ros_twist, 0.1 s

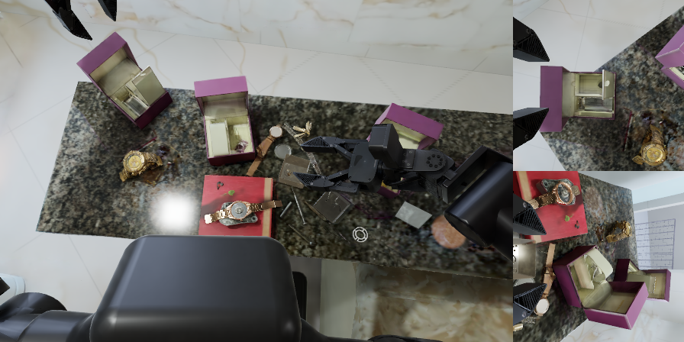R 341 -121 109, 18 85 -50, 98 -21 -1, 58. L 546 304 234, 0 1 -100, -80 60 1, 55. Camera 113 -52 761, 29 4 -96, 9 -100 -1

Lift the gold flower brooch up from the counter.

right_twist: {linear: {x: 0.055, y: 0.023, z: 0.010}, angular: {x: -0.10, y: -0.35, z: 0.35}}
right_gripper: {position: 0.058}
left_twist: {linear: {x: 0.000, y: 0.000, z: 0.000}, angular: {x: 0.00, y: 0.00, z: 0.00}}
left_gripper: {position: 0.056}
